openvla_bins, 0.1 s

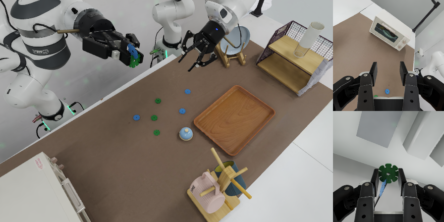R -73 -113 461, 69 57 -45, 68 -31 66, 32. L 66 -160 747, -65 75 5, -75 -64 -13, 43. Camera 957, -1 -55 -83

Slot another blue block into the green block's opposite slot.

128 128 128 132 132 124 0 129 127 134 132 130 126 122
